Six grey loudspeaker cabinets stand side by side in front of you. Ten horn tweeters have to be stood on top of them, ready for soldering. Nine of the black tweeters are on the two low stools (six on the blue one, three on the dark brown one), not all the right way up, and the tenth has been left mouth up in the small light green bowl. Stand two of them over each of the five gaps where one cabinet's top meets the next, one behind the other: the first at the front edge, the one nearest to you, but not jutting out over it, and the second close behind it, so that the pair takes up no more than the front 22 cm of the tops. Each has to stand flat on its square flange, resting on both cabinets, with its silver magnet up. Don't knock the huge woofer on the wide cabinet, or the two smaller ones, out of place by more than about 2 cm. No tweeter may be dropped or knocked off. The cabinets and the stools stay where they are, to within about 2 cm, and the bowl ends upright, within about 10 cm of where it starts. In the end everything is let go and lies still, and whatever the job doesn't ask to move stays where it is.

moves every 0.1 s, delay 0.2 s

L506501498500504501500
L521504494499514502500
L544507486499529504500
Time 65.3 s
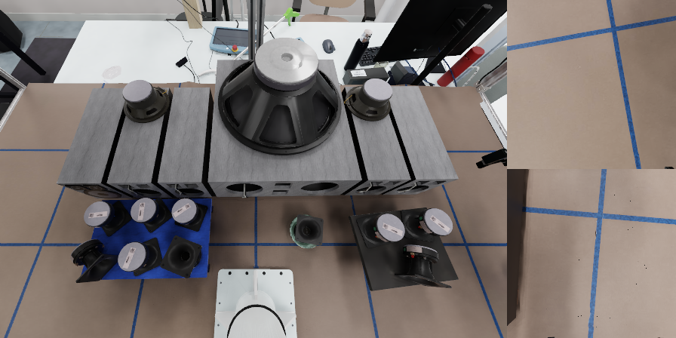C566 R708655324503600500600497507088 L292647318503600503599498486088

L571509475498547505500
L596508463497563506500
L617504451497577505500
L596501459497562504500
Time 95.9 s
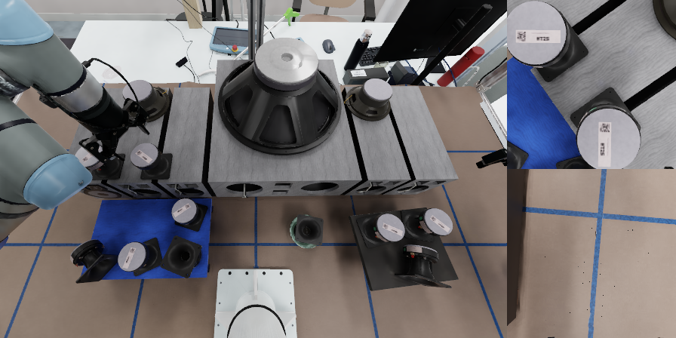C566 R708655324503600500600497507088 L428616319498600501555500584087

L547581434499531500500
L547576427499530498500
L546571424499529497500
L538558434499525497500
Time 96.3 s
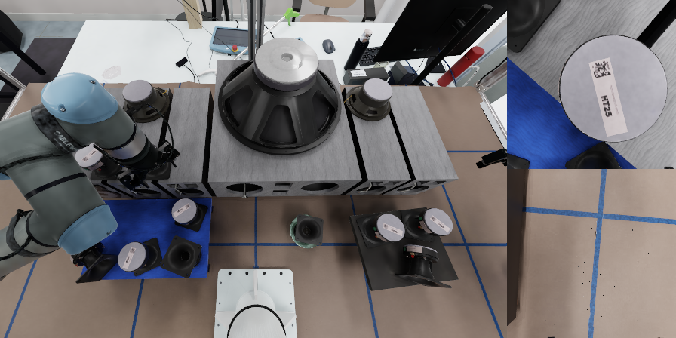C566 R708655324503600500600497507088 L441638304497600500577502564087

L526539452500517498500
L515523470500511498500
L507512484500506499500
L503506492
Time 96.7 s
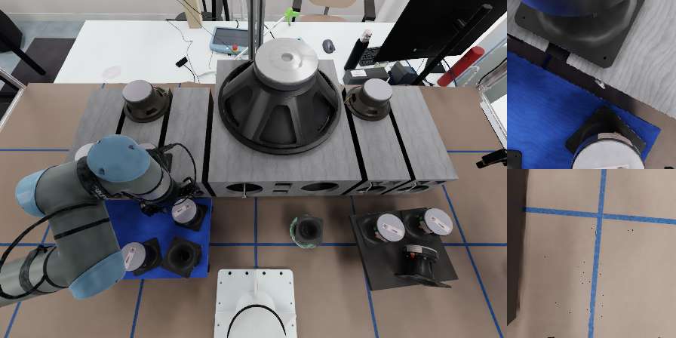C566 R708655324503600500600497507088 L449650290499600500587501550087

L501503496
L500502498
hold
hold
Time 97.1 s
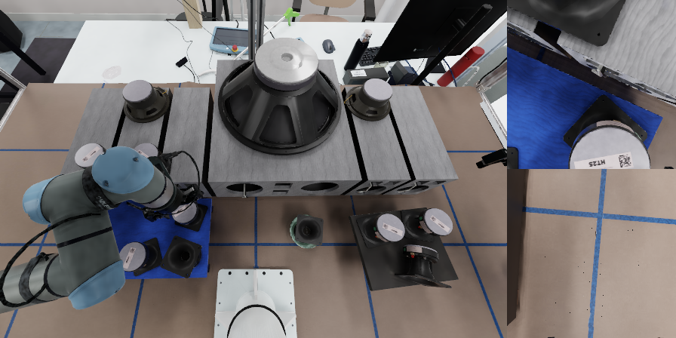C566 R708655324503600500600497507088 L450652287500600500589500546087

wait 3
L500503500
L500506500
L500509500
L500511499
L500512499
L500512500
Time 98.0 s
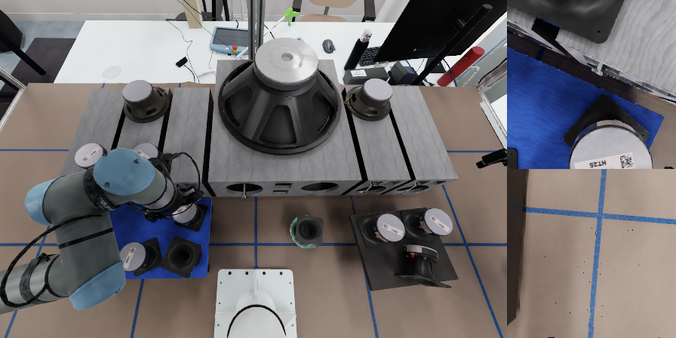C566 R708655324503600500600497507088 L450654287500600500589500546087

L500512500
L500512500
L500512500
L500511500
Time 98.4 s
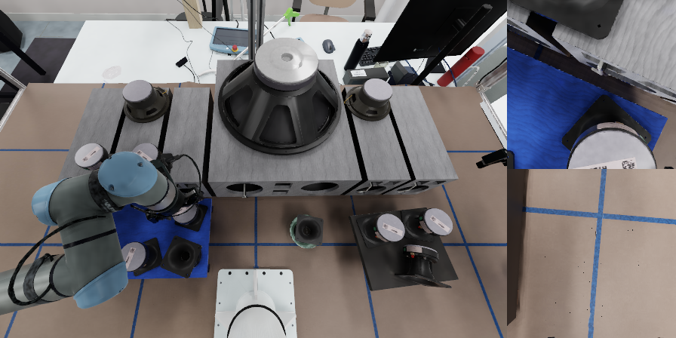C566 R708655324503600500600497507088 L450657287500600500589500546087

L500511500
L500511500
L500510500
L500509500
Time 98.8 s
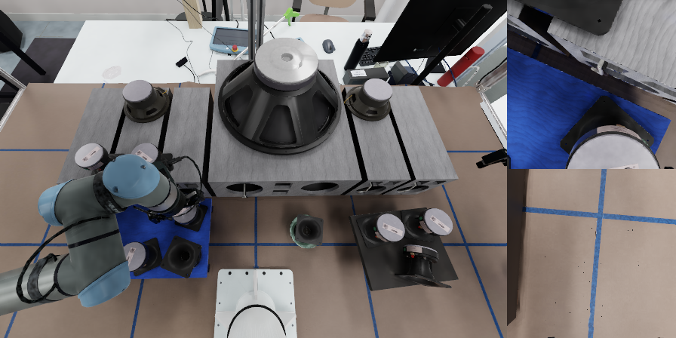C566 R708655324503600500600497507088 L450659287500600500589500546087

L500507500
L500505500
L500503500500500500460
L500502500500500500460
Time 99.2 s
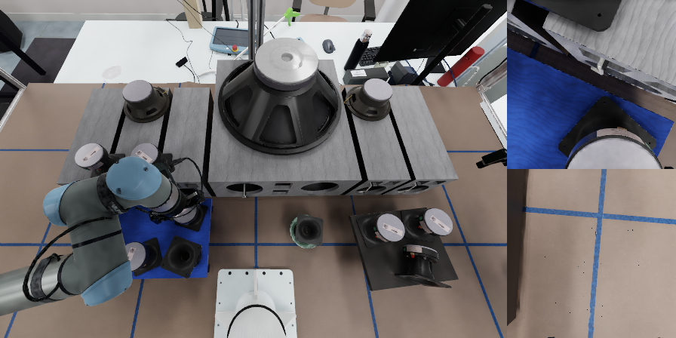C566 R708655324503600500600497507088 L450661287500600500589500546087

L500501500500500500460
hold
L500500500500500500460
L500500500500500500460
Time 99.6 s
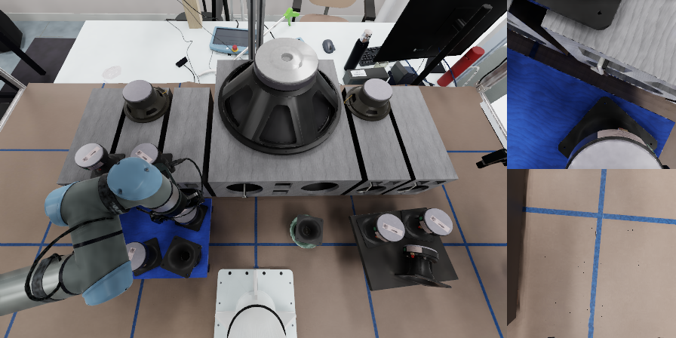C566 R708655324503600500600497507088 L450661287500600500589500546081

L500500500500500500460
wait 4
L499482501
L499464502
L498447504500491500490
L499433507500483500490
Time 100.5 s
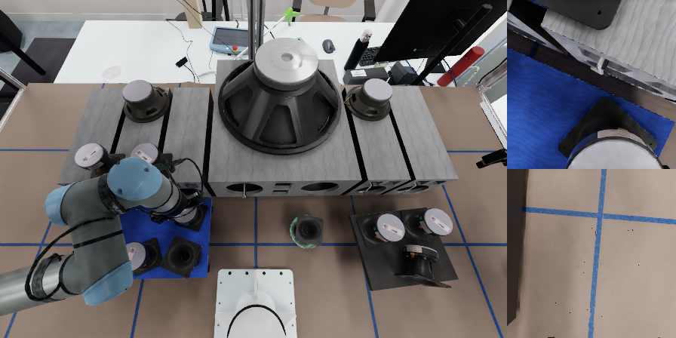C566 R708655324503600500600497507088 L450660287500600500589500546081

L497427510500476500490
L495425513500471500490
L493423516500475500490
L492423519500480499490
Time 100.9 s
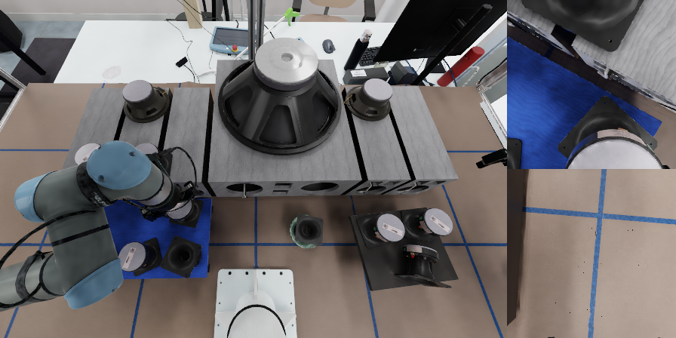C566 R708655324503600500600497507088 L449645288499600500581501558081

L490423523500488499490
L489423526500493499490
L487423529501497499490
L486423532
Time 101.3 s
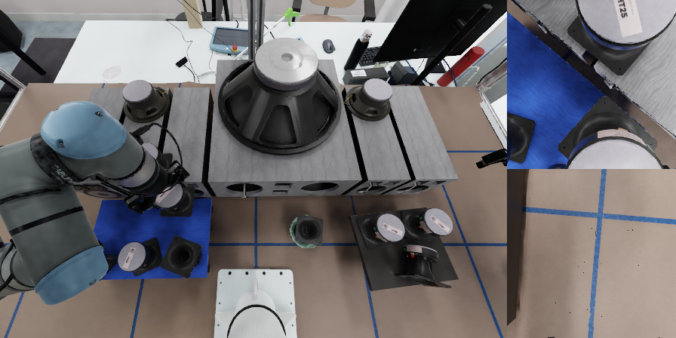C566 R708655324503600500600497507088 L447627293499600499571501570081

L489440525
L493458517
L496475510
L498486505
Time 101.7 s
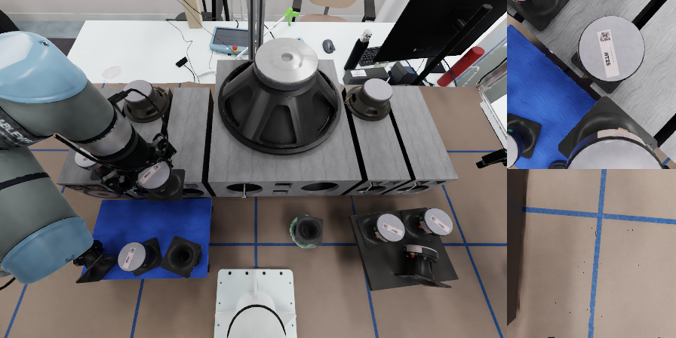C566 R708655324503600500600497507088 L444611300500600500570500571081

L499492502
L500495501
L500497500
hold
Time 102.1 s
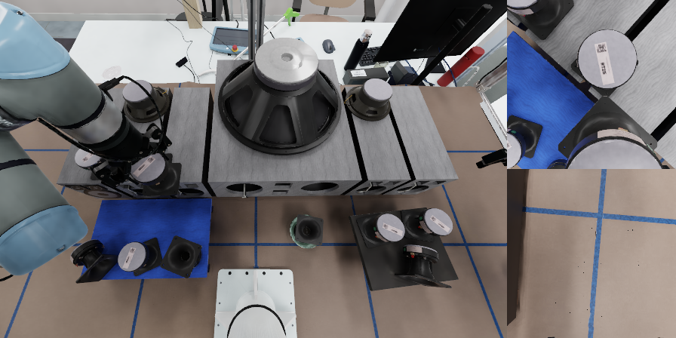C566 R708655324503600500600497507088 L444608302500600500570500571081

hold
hold
hold
hold
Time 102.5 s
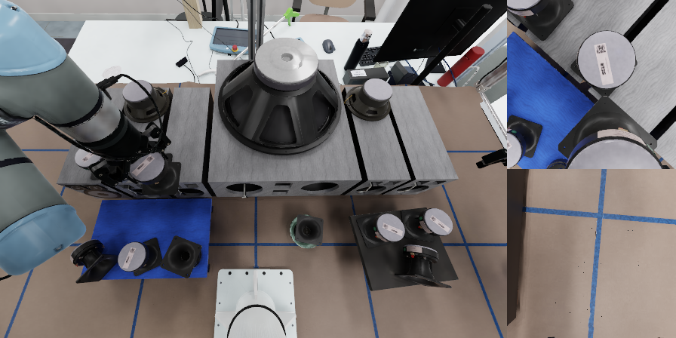C566 R708655324503600500600497507088 L444608302500600500570500571081

hold
L498502510
L492503535499500502490
L481502570
L465499605
L450493627
L456493605
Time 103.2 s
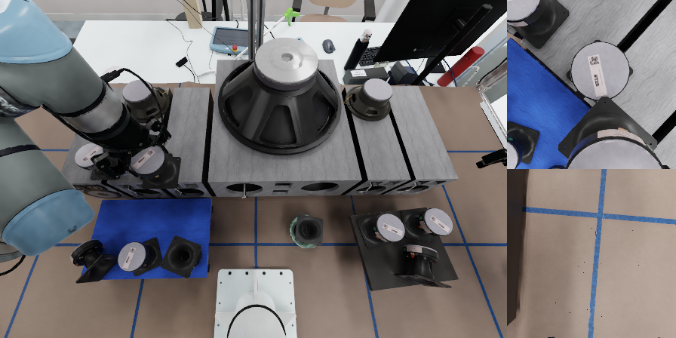C566 R708655324503600500600497507088 L442608309499600500571501571081

L450489600501500499490
L457489578
L468491555
L479493535
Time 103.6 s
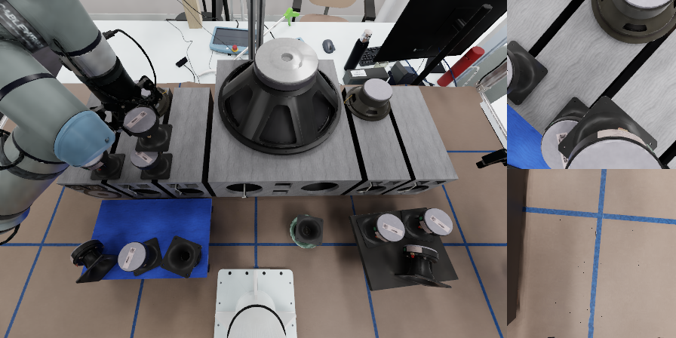C566 R708655324503600500600497507088 L431607338499600500571501571081

L488495519
L494497510
L498498504
hold
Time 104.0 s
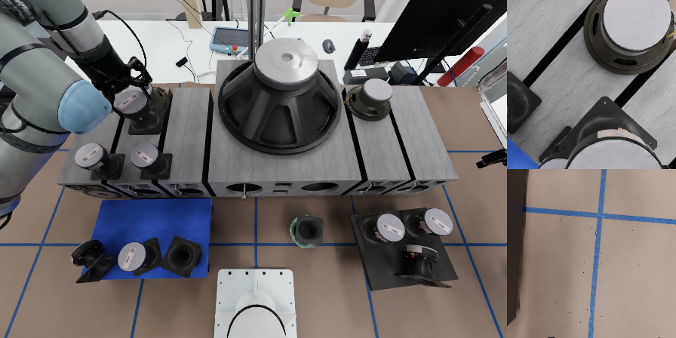C566 R708655324503600500600497507088 L426605346499600500571500571081

L502500498
L502501497
L502501497
L502501497
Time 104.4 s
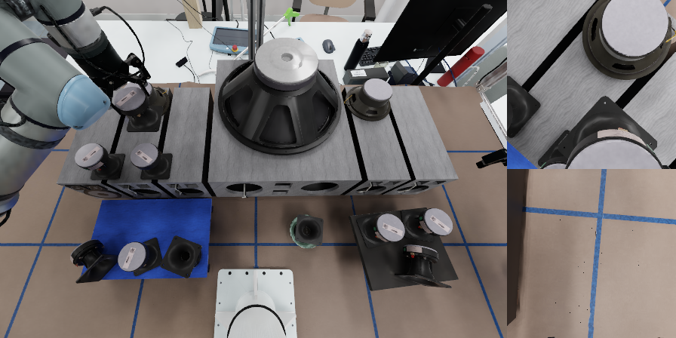C566 R708655324503600500600497507088 L425605348500600501571500571081

L502501497
L501501498
hold
hold
hold
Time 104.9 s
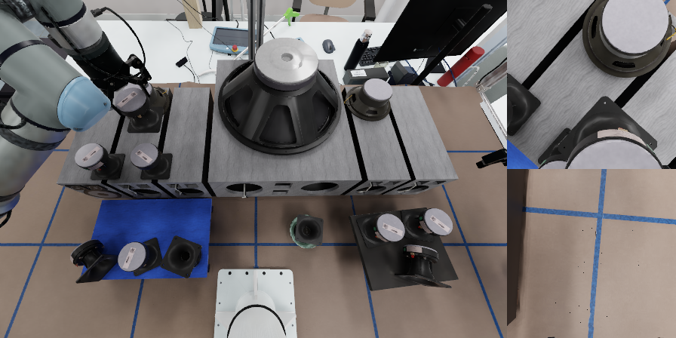C566 R708655324503600500600497507088 L426605347499600501571500571081

hold
L499506501
L499512501
L499518501
L499522500
L499524500
L500524500
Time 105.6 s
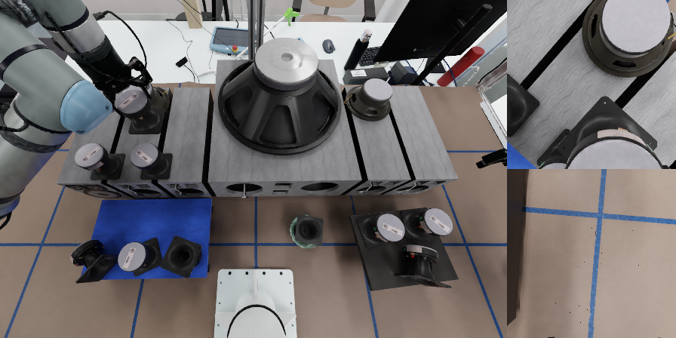C566 R708655324503600500600497507088 L426608347499600501571500571081

L500525500
L500525500
L500525500
L500525500
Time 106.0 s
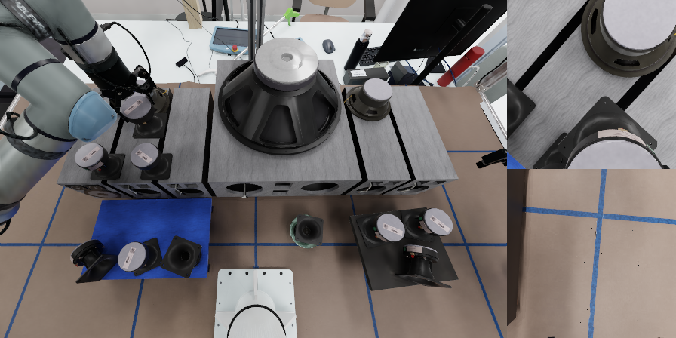C566 R708655324503600500600497507088 L426614347499600501571500571081

L500525500
L500525500
L500525500
L499525500
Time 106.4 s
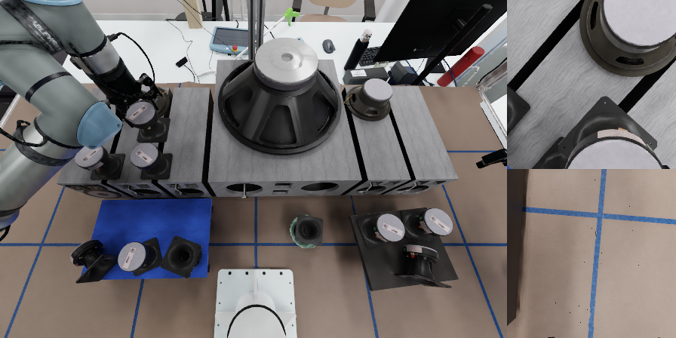C566 R708655324503600500600497507088 L426619347499600501571500571081

L499525500
L499525500
L500526500500499500490
L500525500
